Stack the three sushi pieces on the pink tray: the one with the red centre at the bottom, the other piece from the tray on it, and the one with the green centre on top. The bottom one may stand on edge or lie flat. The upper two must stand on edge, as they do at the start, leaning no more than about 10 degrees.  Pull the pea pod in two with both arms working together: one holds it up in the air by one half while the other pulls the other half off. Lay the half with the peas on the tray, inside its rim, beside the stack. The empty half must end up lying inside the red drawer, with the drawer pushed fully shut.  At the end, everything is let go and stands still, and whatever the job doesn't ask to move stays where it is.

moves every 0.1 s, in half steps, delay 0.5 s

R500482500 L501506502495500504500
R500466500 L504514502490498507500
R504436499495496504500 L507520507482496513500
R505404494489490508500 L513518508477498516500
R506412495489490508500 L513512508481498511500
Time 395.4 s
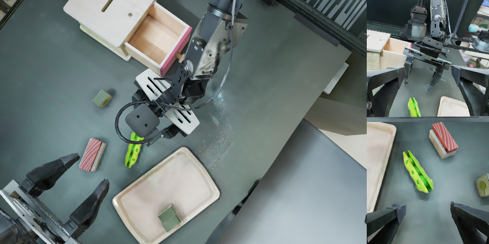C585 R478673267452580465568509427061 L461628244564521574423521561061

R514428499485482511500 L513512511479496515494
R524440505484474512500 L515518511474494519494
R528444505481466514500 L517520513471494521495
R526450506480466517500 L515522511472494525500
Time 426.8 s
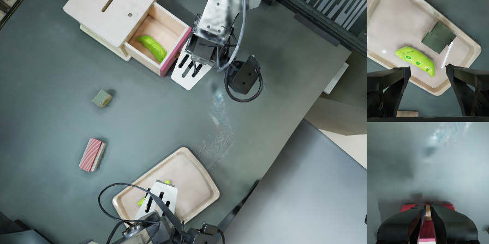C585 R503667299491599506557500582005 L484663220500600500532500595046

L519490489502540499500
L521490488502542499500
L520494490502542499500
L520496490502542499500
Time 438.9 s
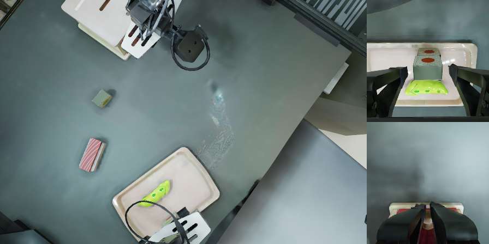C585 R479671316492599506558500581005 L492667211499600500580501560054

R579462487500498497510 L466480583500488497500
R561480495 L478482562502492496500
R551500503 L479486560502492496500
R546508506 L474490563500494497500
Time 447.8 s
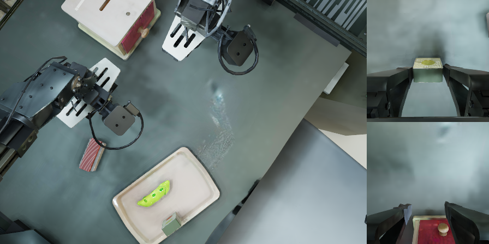C585 R500659311492600506559500581045 L450677281500600498563502577037

L537478446502506499490
L536480447502506499490
L535478440
L546474427502508499490
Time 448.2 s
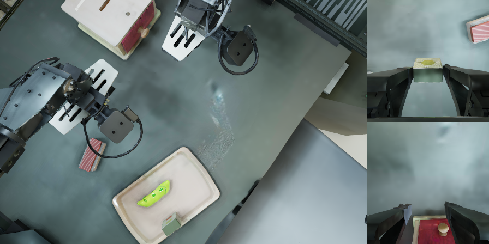C585 R500659311492600506559500581045 L453665276500600499564500576037

L539482445502508499490
L538484443502506499490
L539480437502504499490
L547476424502508499490
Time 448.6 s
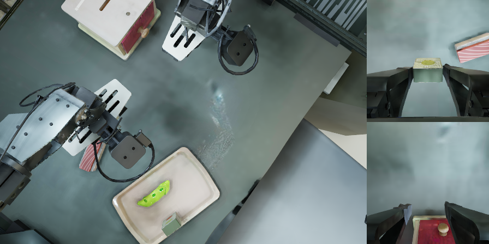C585 R500659311492600506559500581045 L459662266500600500567500574037

L535482443502508499490
L533484444501508502490
L534484438501506502490
L544482424500508500490
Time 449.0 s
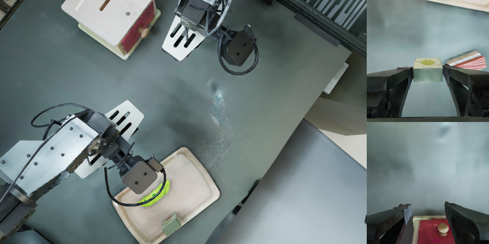C585 R500659311492600506559500581045 L465659257500600500569500572037

L534486441502506499490
L531486443500506500490
L533484437500506500490
L544482424500508500490
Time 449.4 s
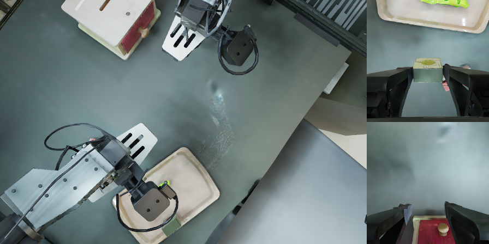C585 R500659311492600506559500581045 L472656246500600501572500570037

L532486442502508499490
L532488445502506499490
L534488441502506499490
L538490433500508500490
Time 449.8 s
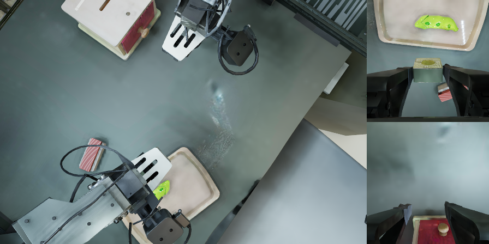C585 R500659311492600506559500581045 L478654236500600501574500567037

L530490449502508499490
L526494461
L525498467
L527500466500502497490
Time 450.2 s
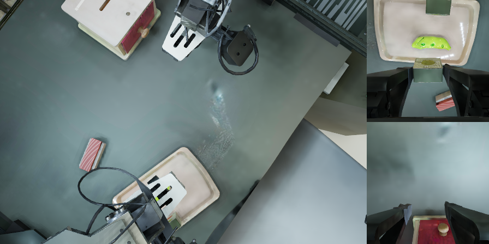C585 R500659311492600506559500581045 L483652228500600501576500565037

L525500467
L522502472500504497490
L519502479
L519502482
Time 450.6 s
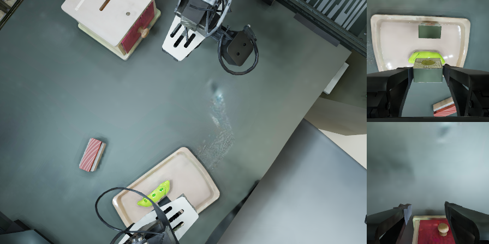C585 R500659311492600506559500581045 L487652219499600501578501563037

L518504480
L519504479
L519504479
L517502483
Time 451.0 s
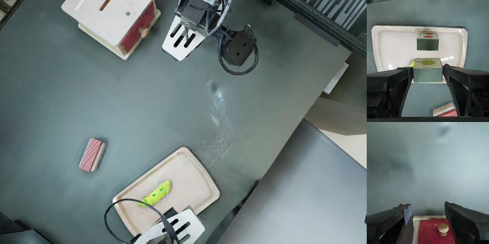C585 R500659311492600506559500581045 L489652215499600501579500562037

L515498489
L511498492
L511498495
L511498495
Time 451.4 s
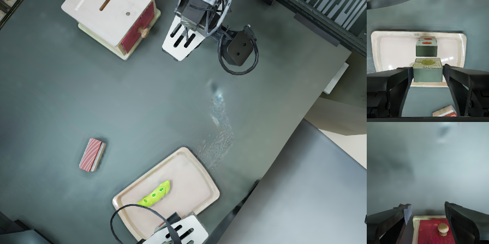C585 R500659311492600506559500581045 L490653213499600501579500562037

L511498495
L511498495
L508498497
L504498499
hold
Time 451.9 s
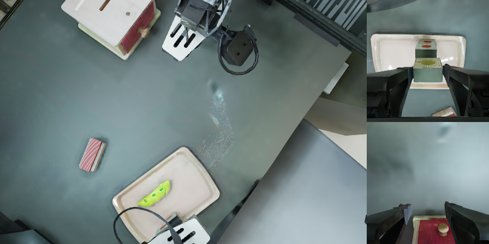C585 R500659311492600506559500581045 L491653212499600501579500562037

hold
hold
hold
hold
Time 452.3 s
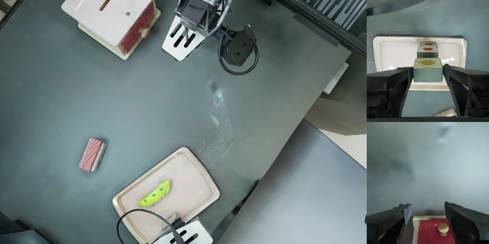C585 R500659311492600506559500581045 L492653211500600501579499561037

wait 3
L500506500498502501490
L502510499
L502516499
L500518500
L497520500
L496520498
L492520496
L491522494
L489518495
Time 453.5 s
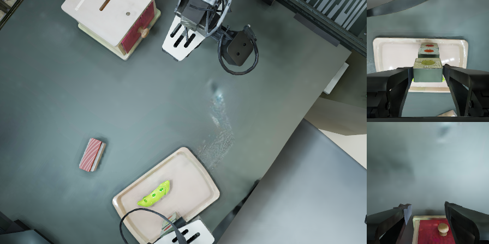C585 R500659311492600506559500581045 L493654211500600501579499561037

L489514495
L486512495
L489510495
L489510495
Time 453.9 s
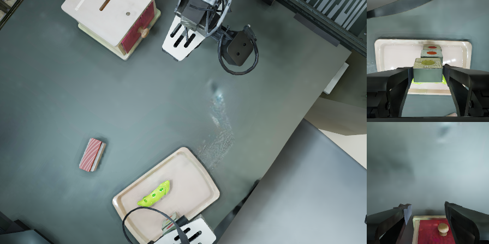C585 R500659311492600506559500581045 L494656212501600501579499561037

L489510495
L493506497
L496502498
hold
hold
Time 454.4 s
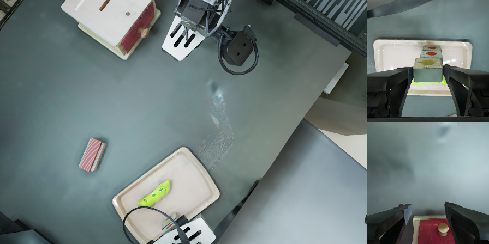C585 R500659311492600506559500581045 L494657211501600501579499561037

hold
hold
hold
hold
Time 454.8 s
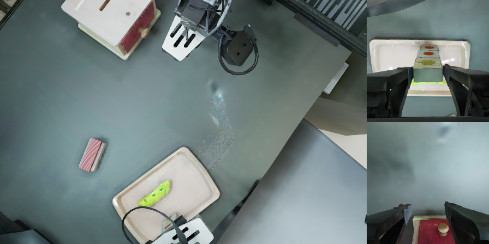C585 R500659311492600506559500581045 L493658211500600501579500561037

hold
hold
hold
hold
L500500500500498500519
L503498500500500500519
L500500500500500500513
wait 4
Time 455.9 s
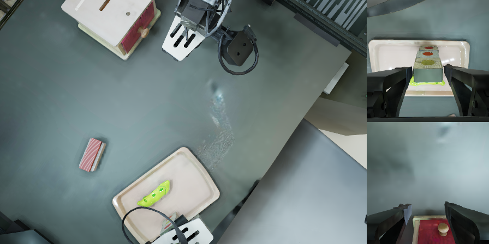C585 R500659311492600506559500581045 L492658211499600500579500561053

L500486500
L498474501
L498444501
L503418500
L477428492
L450452482502500499500
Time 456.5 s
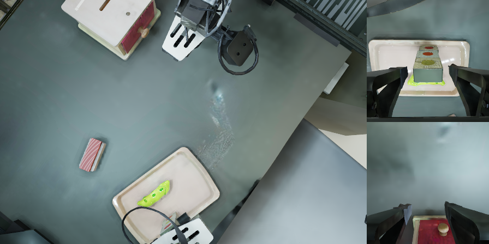C585 R500659311492600506559500581045 L492658211499600500579501561054

L442472481
L439488477
L444496477
L449500480
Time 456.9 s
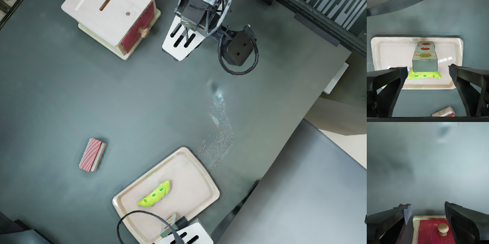C585 R500659311492600506559500581045 L491650210498600500579502561054

L458502483
L466504487
L476504490
L479502491
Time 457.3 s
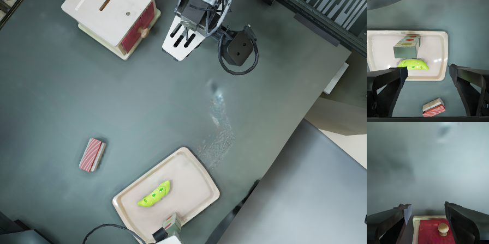C585 R500659311492600506559500581045 L480645207499600501580500560054

L481504491
L483504493
L483504493500498500500
L483504493
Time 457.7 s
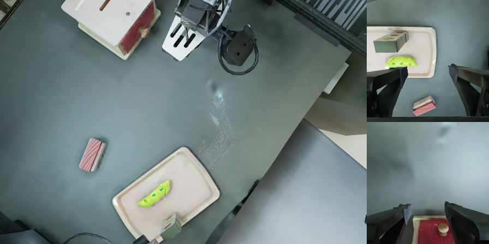C585 R500659311492600506559500581045 L474644204499600501580500560054

L484504495
L492504496
L496504498
L499504498
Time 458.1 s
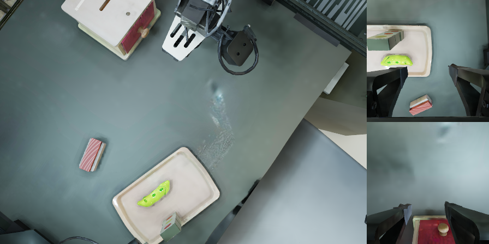C585 R500659311492600506559500581045 L472644203499600501580500560054

L499504498
L499506498
L499504498
L499504498
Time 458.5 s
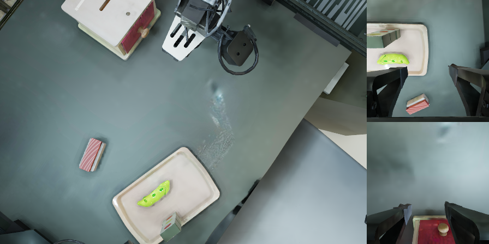C585 R500659311492600506559500581045 L469644203500600501579500561054

L497504500
hold
hold
hold
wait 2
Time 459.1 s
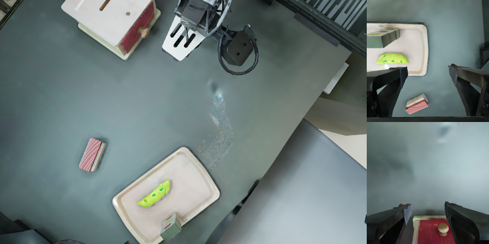C585 R500659311492600506559500581045 L469644202500600501579500561054

hold
hold
hold
hold
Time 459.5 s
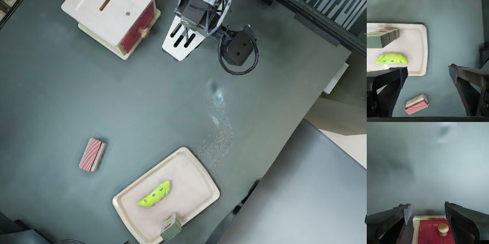C585 R500659311492600506559500581045 L469645202499600501579500561054

hold
hold
hold
hold
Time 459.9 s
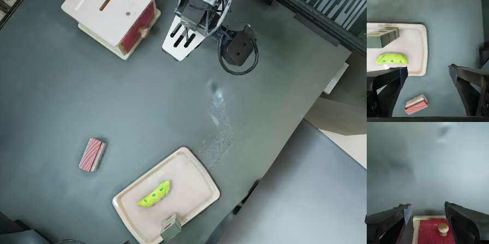C585 R500659311492600506559500581045 L469645202499600501579500561054

hold
hold
hold
